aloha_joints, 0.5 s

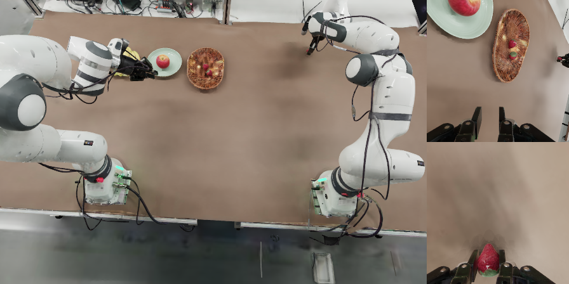R joints -5 61 12 -60 -12 121 -59, 779 -491 23, 1 0 -100, 92 -40 1, 27. L joints -1 -18 -12 -156 -78 138 27, 416 327 210, 23 -67 -70, 28 -65 71, 23. Camera -263 25 1120, 37 1 -93, 6 -100 1
[-0.021, -0.311, -0.207, -2.724, -1.354, 2.416, 0.469, 0.27, -0.093, 1.062, 0.213, -1.041, -0.216, 2.106, -1.035, 0.31]

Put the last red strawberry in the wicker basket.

[-0.021, -0.311, -0.207, -2.724, -1.354, 2.416, 0.469, 0.27, -0.111, 0.951, 0.225, -1.119, -0.204, 2.054, -1.033, 0.00]
